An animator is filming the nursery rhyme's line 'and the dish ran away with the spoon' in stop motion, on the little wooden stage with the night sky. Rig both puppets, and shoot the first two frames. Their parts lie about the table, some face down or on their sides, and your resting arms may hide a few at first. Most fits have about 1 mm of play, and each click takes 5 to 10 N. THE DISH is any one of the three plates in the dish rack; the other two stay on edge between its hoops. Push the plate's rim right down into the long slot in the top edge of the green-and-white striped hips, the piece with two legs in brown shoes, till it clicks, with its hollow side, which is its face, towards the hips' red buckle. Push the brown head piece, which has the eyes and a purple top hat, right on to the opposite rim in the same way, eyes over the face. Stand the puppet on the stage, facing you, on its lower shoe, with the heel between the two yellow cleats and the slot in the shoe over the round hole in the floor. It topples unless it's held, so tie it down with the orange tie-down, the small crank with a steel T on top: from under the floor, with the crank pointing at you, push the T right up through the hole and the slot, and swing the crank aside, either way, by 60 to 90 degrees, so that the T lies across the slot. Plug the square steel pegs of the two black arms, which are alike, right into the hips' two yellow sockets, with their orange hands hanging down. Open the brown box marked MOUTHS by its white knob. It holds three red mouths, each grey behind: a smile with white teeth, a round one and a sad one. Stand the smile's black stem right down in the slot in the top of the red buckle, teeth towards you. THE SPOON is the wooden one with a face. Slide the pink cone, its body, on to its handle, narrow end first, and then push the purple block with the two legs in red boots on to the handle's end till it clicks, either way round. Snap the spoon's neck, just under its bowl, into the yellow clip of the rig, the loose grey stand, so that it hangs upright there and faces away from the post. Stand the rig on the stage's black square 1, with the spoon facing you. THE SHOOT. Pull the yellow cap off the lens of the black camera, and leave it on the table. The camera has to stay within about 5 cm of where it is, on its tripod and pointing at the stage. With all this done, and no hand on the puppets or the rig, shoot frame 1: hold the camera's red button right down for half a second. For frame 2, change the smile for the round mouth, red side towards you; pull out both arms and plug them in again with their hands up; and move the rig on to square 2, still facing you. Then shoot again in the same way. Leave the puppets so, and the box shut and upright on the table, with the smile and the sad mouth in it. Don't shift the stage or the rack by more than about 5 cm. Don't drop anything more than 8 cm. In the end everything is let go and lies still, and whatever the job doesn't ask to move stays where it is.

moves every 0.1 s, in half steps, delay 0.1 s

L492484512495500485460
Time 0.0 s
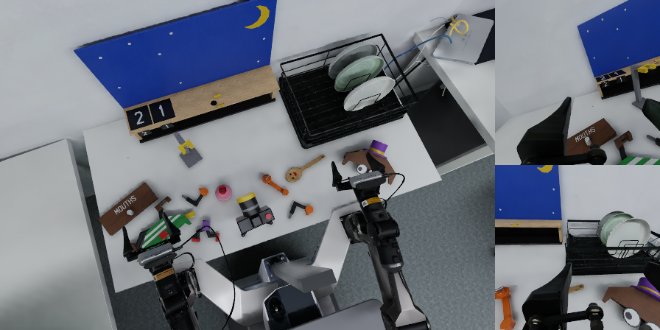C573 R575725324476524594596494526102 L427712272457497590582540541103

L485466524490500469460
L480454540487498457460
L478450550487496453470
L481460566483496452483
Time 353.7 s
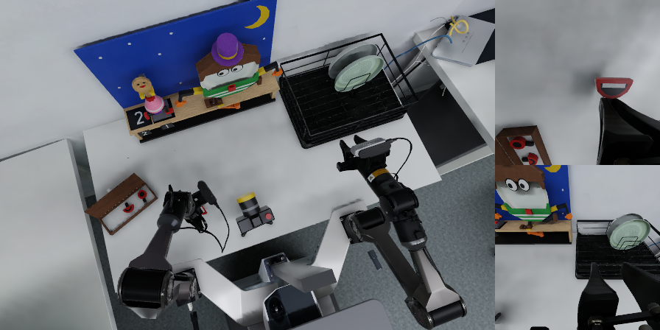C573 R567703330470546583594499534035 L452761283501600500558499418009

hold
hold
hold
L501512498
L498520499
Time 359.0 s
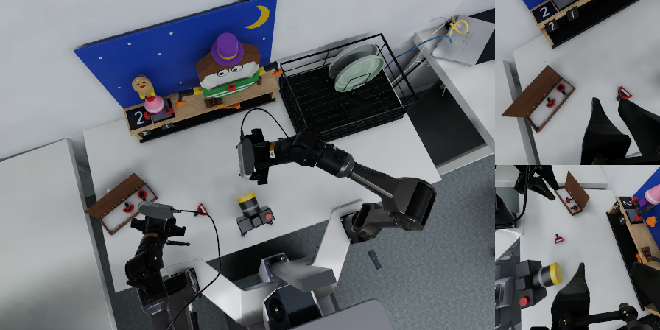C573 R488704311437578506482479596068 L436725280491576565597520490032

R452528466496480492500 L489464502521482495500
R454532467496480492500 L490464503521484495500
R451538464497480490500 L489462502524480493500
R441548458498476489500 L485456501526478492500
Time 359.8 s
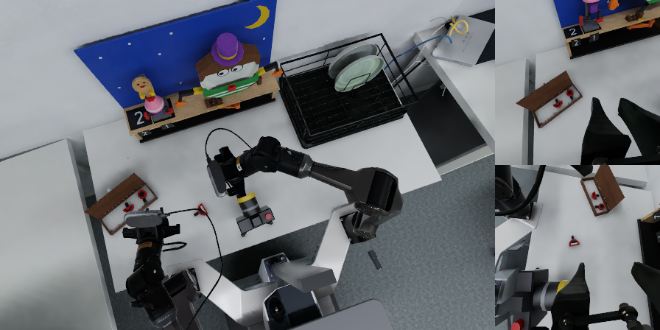C573 R474717302446584492461483591068 L432716279481564575598515512032

R464544468497486490500 L489462500521482495500
R470548470497488490500 L487464500520482497500
R470554470495488490500 L486460497520482497500
R464568468496486486500 L482456498523478495500
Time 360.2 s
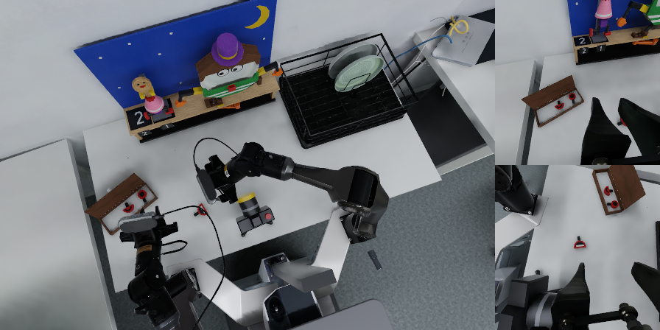C573 R468727298453587487453488587068 L429711279474556579596509525032

R473550476497488490500 L488464498518484498500
R479554476497490490500 L489462500517486500500
R480560478498490489500 L491460501519488500500
R476566477498492487500 L489458500519488500500
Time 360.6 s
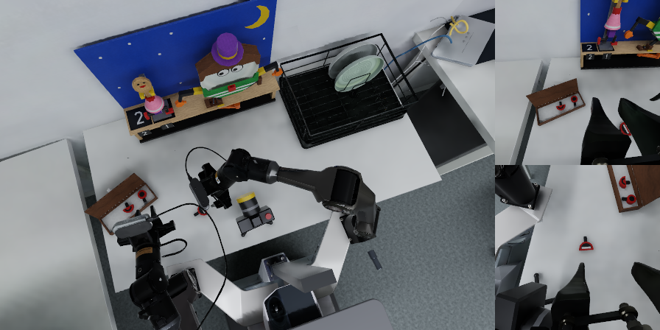C573 R465738294460590484448492585068 L427709279469552580594504534032

R479554480498492489500 L493460502516490502500
R486546485499494491500 L496468501512494502500
R491540488498496493500 L499474502509496503500
R493536491498498493500 L499476502509498505500
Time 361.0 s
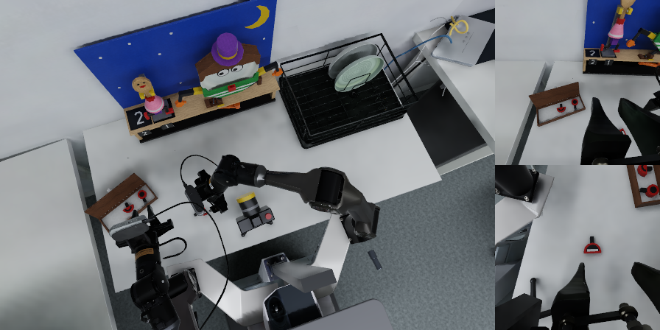C573 R463747292466592481445496583068 L426707278467549580593502537032

R493532491500498494500 L499478502509498503500
R492524493 L499478502508498503500
R492520493501498496500 L499482502506500502500
R491516495 L502488501
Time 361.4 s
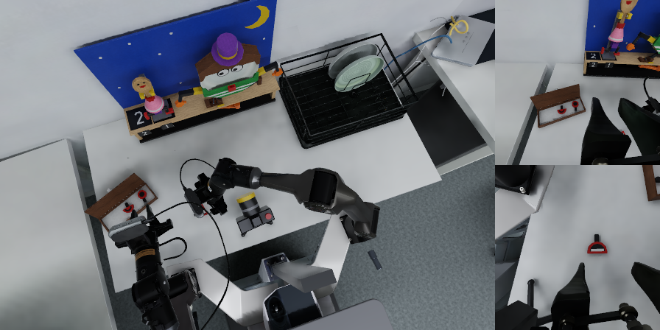C573 R463752291470593481444498583068 L426705279466547582592501538032

R491516497499498497500 L500494500
R493516495
R493514495
R495508496
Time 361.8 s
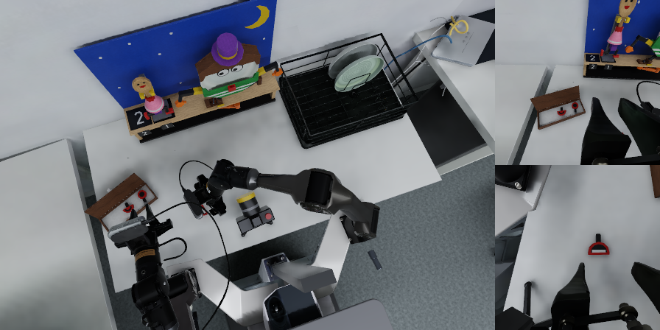C573 R462755291471594481443499582068 L426704279466546582593502538032

R493504495
R493502495
R493500495
R493498495
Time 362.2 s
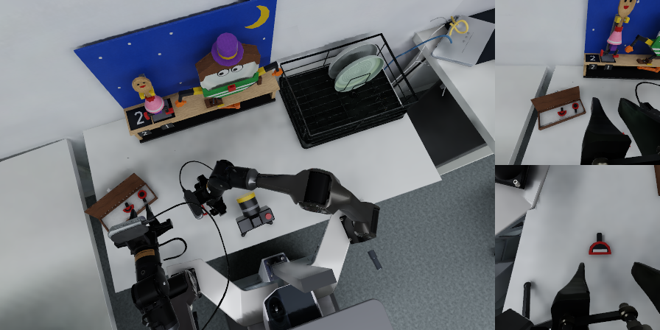C573 R462755291472594481443500582068 L426704279466545582593502538032

R493498495
R495498496
R495498496
R497498497
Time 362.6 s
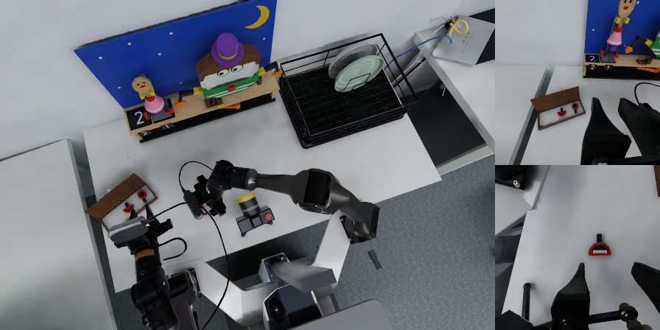C573 R462755291471594481443499582068 L426704279466545582593502538032

hold
hold
hold
hold
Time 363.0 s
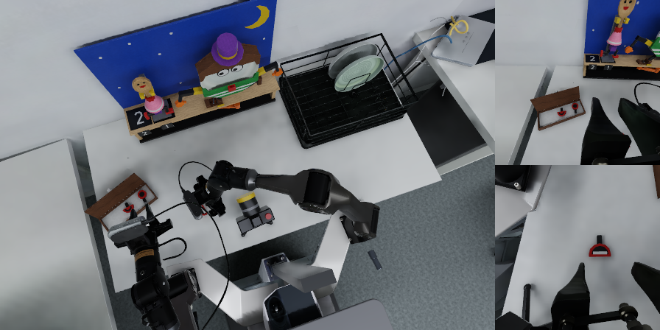C573 R462755290471594481443500582068 L426704279466545582593502538032

R492518497
R487534493501500498500
R484540490
R486538491
